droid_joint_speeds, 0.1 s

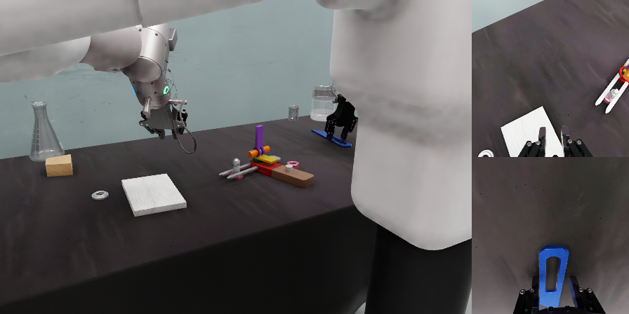R joints 94 43 -127 -67 -44 -37 26, 565 -342 19, 34 -4 -94, 15 99 1, 41. L joints -46 74 65 -121 -84 36 20, 459 199 124, 61 -35 -71, -50 -86 0, 22. Camera -321 454 366, 83 -44 -34, -46 -89 0

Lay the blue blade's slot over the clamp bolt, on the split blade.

[0.00, -0.01, 0.00, 0.02, 0.00, -0.01, 0.00, 0.44, 0.00, 0.00, 0.00, 0.00, 0.00, 0.00, 0.00, 0.71]
